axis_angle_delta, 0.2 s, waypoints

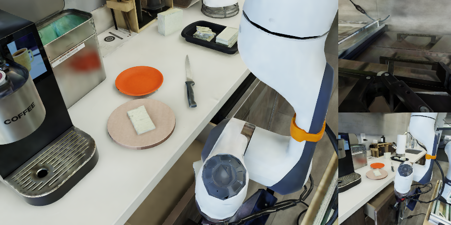R 279 243 66, 15 -26 -95, -1 96 -26, 66. Camera 108 590 790, 47 -56 -68, -79 -61 -5

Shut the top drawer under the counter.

position: 7.1 0.6 0.0; rotation: -0.12 -0.99 0.00 5.8
